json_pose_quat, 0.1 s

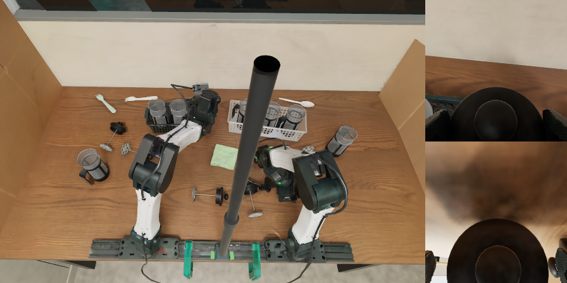R 221 -281 38, -10 -64 -76, 99 -15 0, 91. L 542 93 180, 90 12 -42, 14 -99 1, 71. Camera -153 43 979, 53 0 -85, 2 -100 1
{"right": {"position": [0.221, -0.281, 0.038], "rotation": [0.224, 0.710, 0.613, -0.264], "gripper": 0.091}, "left": {"position": [0.542, 0.093, 0.180], "rotation": [0.033, -0.840, -0.061, -0.538], "gripper": 0.071}}

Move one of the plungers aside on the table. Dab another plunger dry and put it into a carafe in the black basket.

{"right": {"gripper": 0.092}, "left": {"position": [0.542, 0.091, 0.159], "rotation": [0.041, -0.847, -0.056, -0.527], "gripper": 0.030}}
